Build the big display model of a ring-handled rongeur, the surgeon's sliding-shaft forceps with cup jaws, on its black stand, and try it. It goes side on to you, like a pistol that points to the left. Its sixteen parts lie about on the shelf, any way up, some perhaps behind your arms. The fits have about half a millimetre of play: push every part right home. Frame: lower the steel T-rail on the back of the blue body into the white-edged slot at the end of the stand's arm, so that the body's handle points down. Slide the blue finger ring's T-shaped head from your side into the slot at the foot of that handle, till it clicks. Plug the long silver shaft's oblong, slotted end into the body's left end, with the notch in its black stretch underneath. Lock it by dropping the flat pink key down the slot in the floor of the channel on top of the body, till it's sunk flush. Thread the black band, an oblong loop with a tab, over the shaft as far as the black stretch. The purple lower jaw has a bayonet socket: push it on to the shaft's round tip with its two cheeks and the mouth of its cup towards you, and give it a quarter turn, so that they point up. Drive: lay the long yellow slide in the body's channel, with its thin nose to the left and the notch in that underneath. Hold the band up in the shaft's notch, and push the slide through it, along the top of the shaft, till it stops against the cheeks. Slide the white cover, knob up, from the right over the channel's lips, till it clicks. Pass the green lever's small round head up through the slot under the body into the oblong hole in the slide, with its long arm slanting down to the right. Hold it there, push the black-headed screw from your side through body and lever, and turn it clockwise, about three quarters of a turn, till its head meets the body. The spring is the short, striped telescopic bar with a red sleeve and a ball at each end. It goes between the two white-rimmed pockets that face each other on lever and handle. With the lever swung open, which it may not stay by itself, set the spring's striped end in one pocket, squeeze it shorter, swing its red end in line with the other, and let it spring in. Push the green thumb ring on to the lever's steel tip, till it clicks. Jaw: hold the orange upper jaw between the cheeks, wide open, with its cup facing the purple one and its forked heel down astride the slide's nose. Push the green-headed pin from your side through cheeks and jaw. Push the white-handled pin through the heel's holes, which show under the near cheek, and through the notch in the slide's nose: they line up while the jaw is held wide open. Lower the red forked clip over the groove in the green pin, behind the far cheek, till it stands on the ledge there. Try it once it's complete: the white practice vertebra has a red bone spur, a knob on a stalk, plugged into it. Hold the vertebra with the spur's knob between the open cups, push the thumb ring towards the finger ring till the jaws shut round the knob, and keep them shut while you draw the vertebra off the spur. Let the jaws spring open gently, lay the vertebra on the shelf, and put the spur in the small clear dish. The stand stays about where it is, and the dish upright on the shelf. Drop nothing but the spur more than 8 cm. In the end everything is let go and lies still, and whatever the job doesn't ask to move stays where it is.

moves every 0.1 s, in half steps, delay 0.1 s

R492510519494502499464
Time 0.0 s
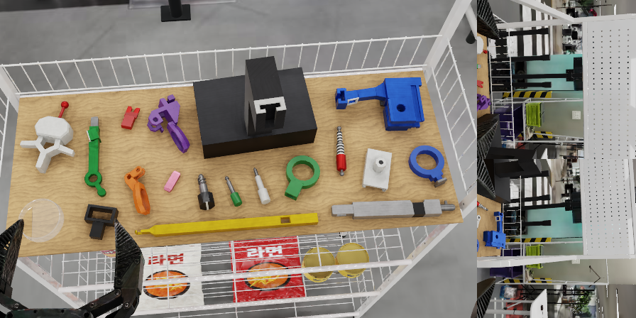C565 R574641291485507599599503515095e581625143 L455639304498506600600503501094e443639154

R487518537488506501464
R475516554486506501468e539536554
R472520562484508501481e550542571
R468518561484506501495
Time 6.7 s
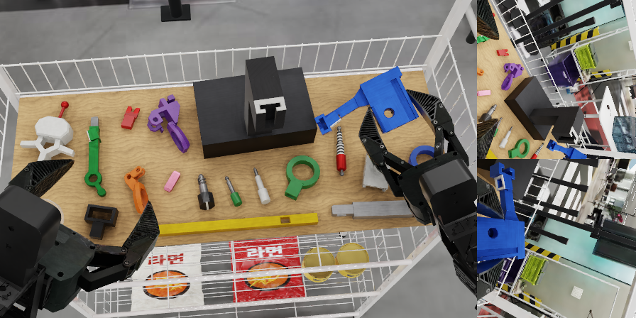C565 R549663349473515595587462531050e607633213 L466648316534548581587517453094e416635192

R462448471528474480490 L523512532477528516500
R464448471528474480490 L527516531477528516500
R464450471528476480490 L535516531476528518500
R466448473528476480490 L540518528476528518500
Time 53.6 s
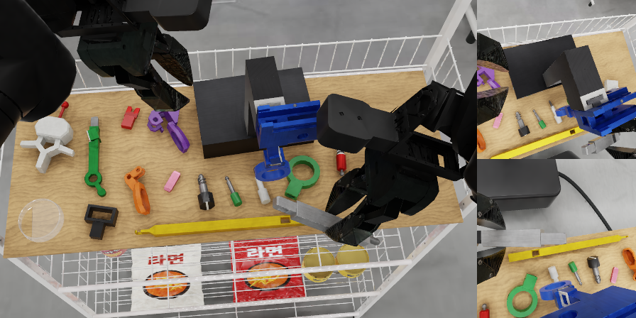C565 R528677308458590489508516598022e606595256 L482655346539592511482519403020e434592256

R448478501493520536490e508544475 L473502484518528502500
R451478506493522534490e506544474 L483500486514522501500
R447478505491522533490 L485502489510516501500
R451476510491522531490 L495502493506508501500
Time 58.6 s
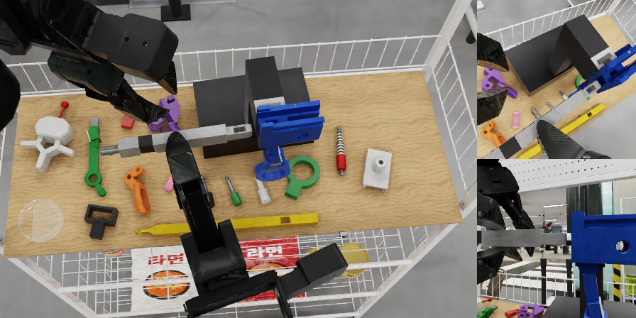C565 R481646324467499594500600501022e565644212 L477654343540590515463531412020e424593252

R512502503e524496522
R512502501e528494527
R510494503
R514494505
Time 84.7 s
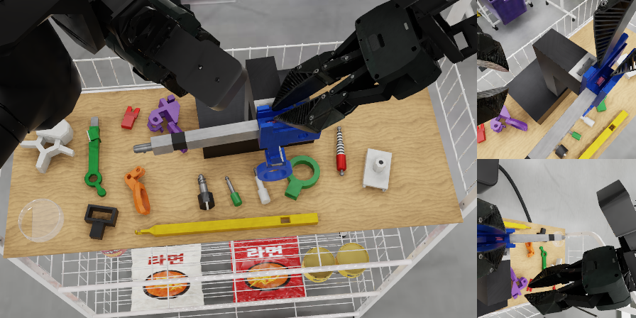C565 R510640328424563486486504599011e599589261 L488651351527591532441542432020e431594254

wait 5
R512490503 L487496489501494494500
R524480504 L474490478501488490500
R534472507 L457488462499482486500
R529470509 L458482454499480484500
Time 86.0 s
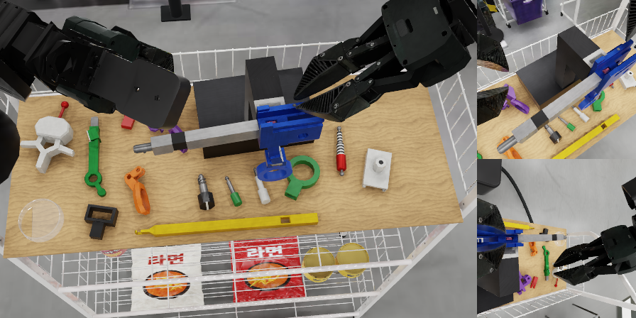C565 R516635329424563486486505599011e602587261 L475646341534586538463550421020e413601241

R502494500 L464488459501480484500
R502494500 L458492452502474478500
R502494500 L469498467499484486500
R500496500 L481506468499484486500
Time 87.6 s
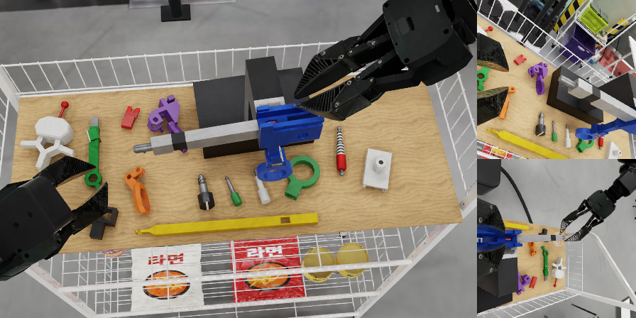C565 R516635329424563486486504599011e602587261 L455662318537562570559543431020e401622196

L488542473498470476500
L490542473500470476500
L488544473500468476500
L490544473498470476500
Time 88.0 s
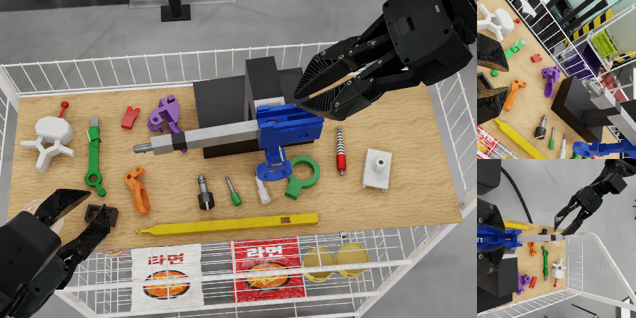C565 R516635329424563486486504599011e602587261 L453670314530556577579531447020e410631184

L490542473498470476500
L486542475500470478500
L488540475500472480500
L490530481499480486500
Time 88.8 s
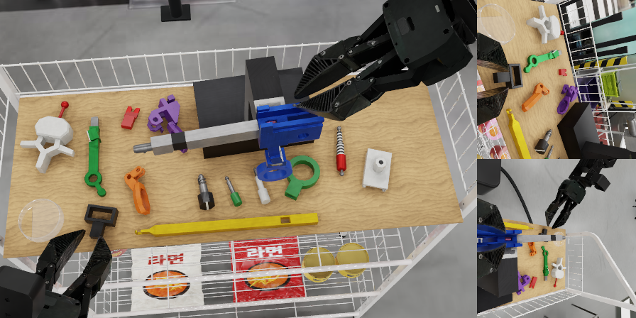C565 R516635329424563486486504599011e602587261 L449682307517550585597508476020e428640168

L495514492499492494500
L495512493501492494500
L497512492501490494500
L495516490499490494500
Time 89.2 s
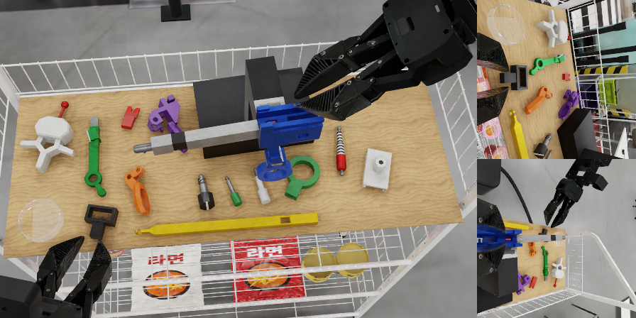C565 R516635329424563486486504599011e602587261 L449685305514549586598503482020e431640166

L499510494500494496500e492496495
L496504498e484494499
L500504498
L504502496
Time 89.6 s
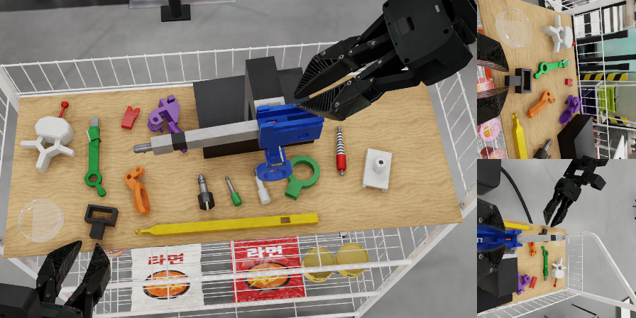C565 R516635329424563486486504599011e602587261 L448686305512549587599501486020e432640165

L502502498
hold
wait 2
L503506510
L504512520
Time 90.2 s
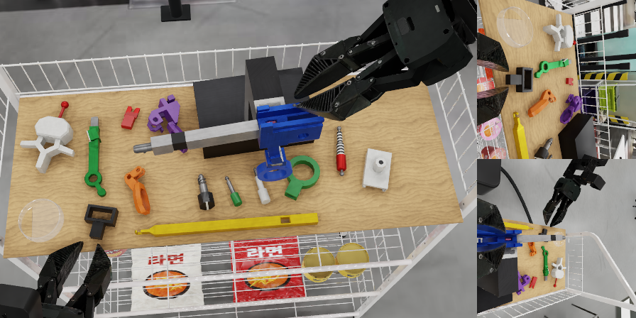C565 R516635329424563486486504599011e602587261 L448686305512549586599501486020e432640166

L502514522
L502510518
L503508514498502498500e488500519
L503506514e486500519
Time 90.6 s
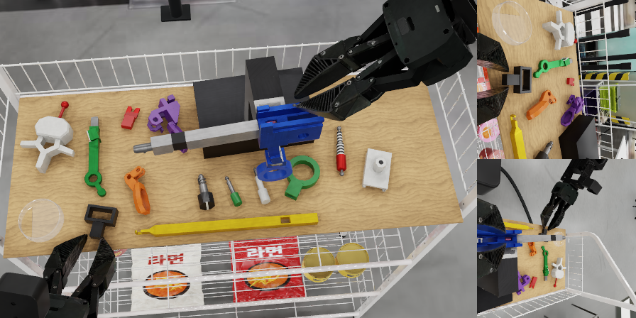C565 R516635329424563486486504599011e602587261 L449689308512549586599501486020e432641169

L499506516
L503508514
L501508514
L501504508500500500479
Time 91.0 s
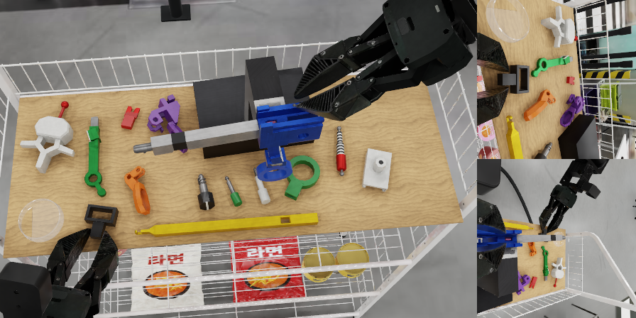C565 R516635329424563486486504599011e602587261 L449690311513549586599500485020e431642172

L502500504500500500479
L502500502500500500485
L502500502500500500485
L500500502500500500485
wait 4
R496504482496506498500 L500478496
R489508463493510493500 L499458492
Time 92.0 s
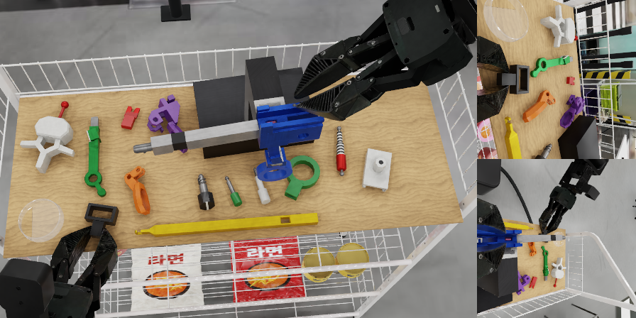C565 R516635329424563487487505599011e603586260 L449690311513550586599500485015e431642172

R481514440491512489500 L502446480509498491490
R474516429489516487500 L507450466514494481490
R478514436491512489500 L509470463510494481490
R478512436491512489500 L509472467510496481490e502486452
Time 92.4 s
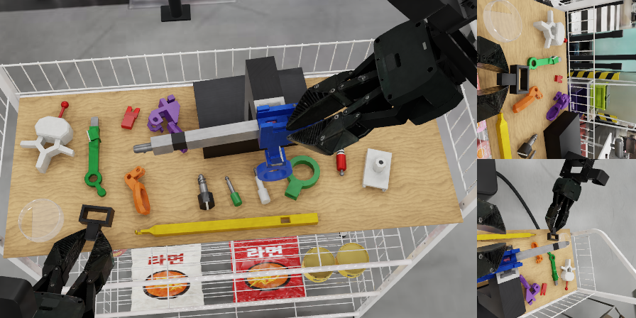C565 R514637320427567491498511599011e609585257 L450682308515545588599494487015e432641167

R478518434489518487500 L509472465512494479490e502482450
R476516432489516487500 L505480462512494481490
R473522437487516485500 L510478457512494475490
R469530441485522483500e465534511 L512472451515492471490
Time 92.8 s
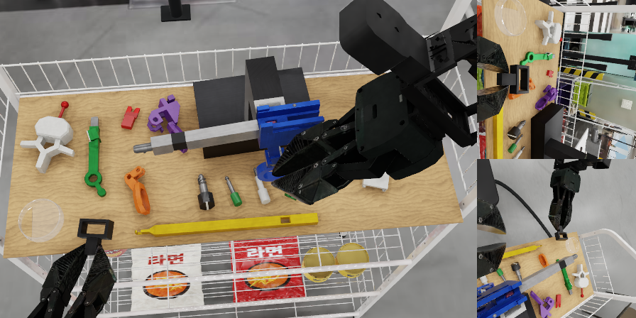C565 R509641307433574495514519597011e610586256 L452676300518534593597479489015e434638156

R472522457491514489500e469532509 L507482464510494481490e499480462
R469528469489514489500 L509482465512494479490e491478467
R466542479485524483500 L512474457517494471490
R455556484481526482500 L520480452511494465490
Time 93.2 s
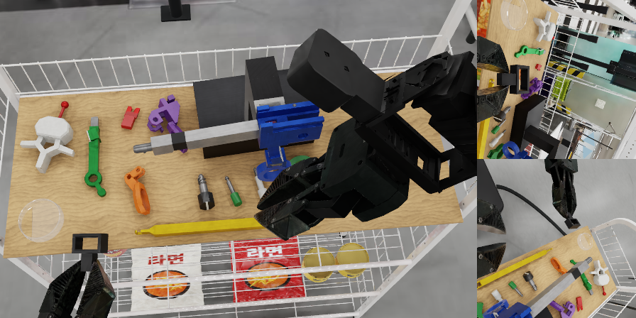C565 R504647299442581498530524592011e603591259 L454670293518520596592463490015e436634148

R460560502481526482500e420520523 L515476465509494465490
R473540506487516489500e456494518 L510480483506496478490e481486490
R479542512491516487500 L509482493504498478490e464490501
R473552516489522483500 L514478497503500468490
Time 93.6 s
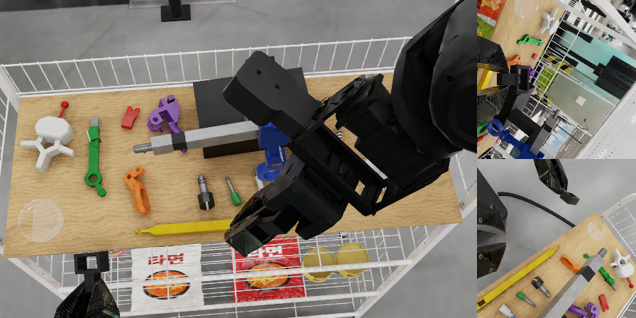C565 R497656298449586497544530585011e591595263 L457666287517511598584446491015e439631143

R469552505485520487500 L517472512501502462490
R479544506489516489500e459484512 L516470525499504462490
R492524505495508493500e487472511 L511466539497506464490e467512533
R502512504 L510466545495508463490e460512541
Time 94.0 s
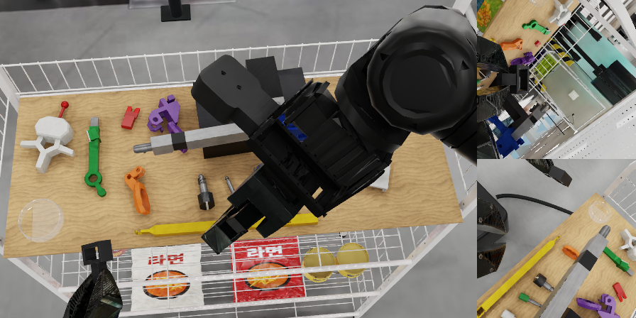C565 R492664301456590496558531575011e580596265 L460662289521506598567427491015e437632144

L512468547495508463490
L512468547495508463490
Re505478507 L508472547495508465490
Re507474507 L506474547495506465490
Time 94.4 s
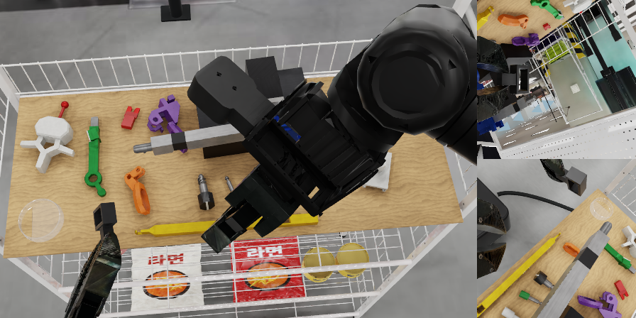C565 R492665301457590496559531575011e580593266 L463655299528503596541409491015e432636154

R506502503 L506474547493506465490
L506476545493506467490e486514547
L501482530498504480490e485506533
L506490523497504484490
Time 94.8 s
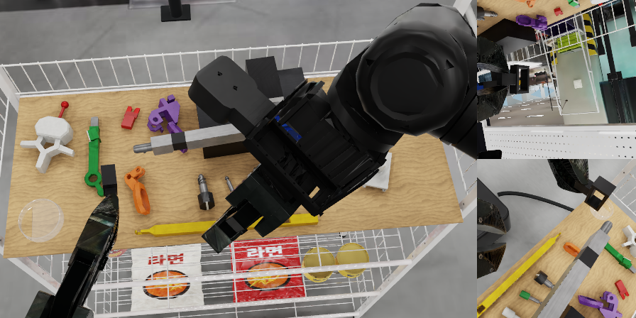C565 R492665301458591497559530575011e580590266 L464650308533500594518402494015e430639163

Re504478504 L508492521496504482490
Re506476505 L506490521497504484490
R504500504 L505492516497504488490
L501496510499502492490
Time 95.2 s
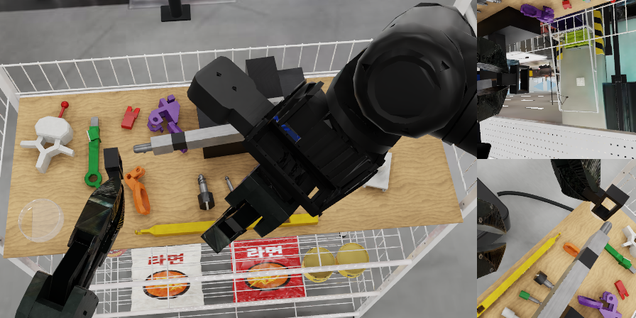C565 R492665301458591497559530575011e581588267 L465648312535498594506400495015e430640167

L503496508499500494490
L507496509499500494490
L511494511499502494490
L511496511499502494490e493500513
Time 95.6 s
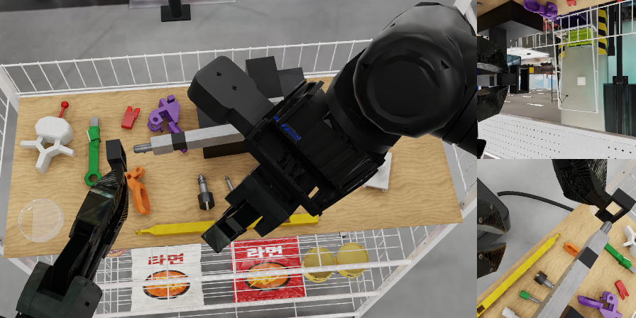C565 R492665301458591497559530575011e581588267 L466647314536497593501400496015e430641169

L509498507
Re502488502 L504500502
Re502488502
R504502500
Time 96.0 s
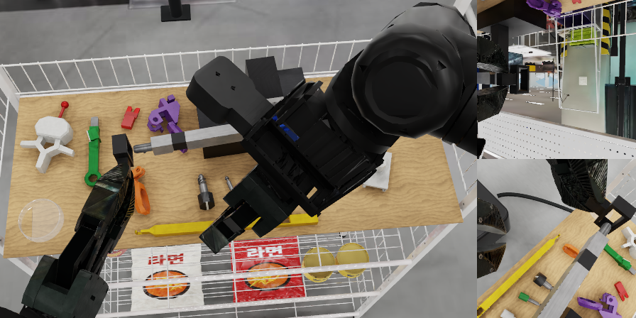C565 R492665301458591496559530575011e581587267 L468646315537496593499400497015e430641171

hold
hold
hold
hold
hold
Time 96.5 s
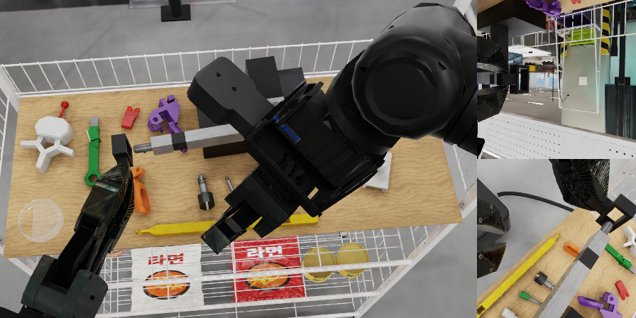C565 R492665301458591497559530575011e581586267 L467646315536497593499400497015e430641171

hold
L510502501
L518502504498496500490
L522502504
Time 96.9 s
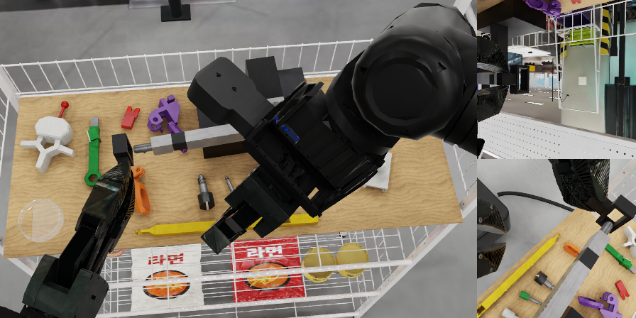C565 R492665301458591497559530575011e581586267 L468647316536497593499400497015e430641171

L516496501
L512496501
L514498501e493498505
L518496502e491498507
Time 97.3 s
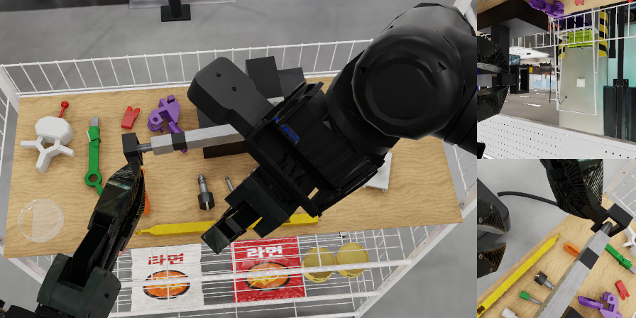C565 R492665301458591497559530575011e581586267 L471647316534498594499400498015e433642171

L518496502
L514496501
L508496501
L502498500
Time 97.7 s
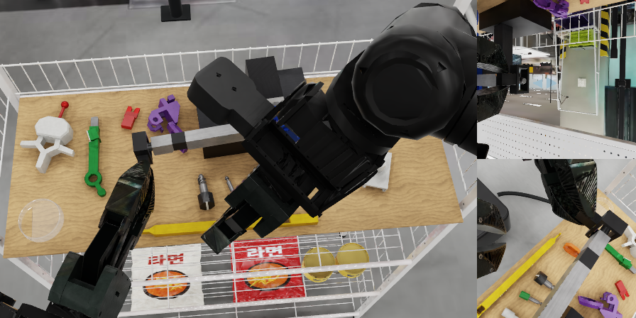C565 R492665301458591497559530575011e581586267 L473647316535498594499400498015e432642172

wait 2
L508498501
L514496501502500498490
L516496501
L514498501
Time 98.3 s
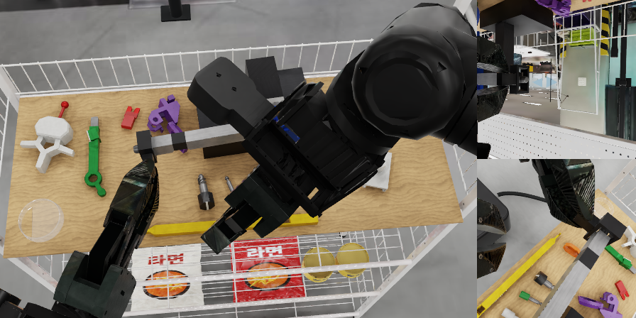C565 R492665301458591497559530575011e581586267 L475646317535497594498400497015e433642172

L508500501e492498505
L504502500e488498505
hold
hold
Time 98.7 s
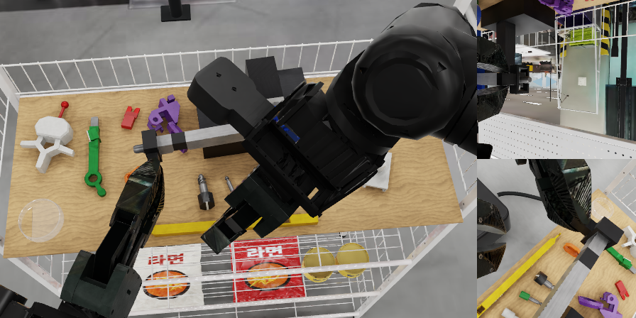C565 R492665301458591497559530575011e581586267 L476646317535497594498400497015e432642173

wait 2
L512500501
L522498504
L520500502
L516500501
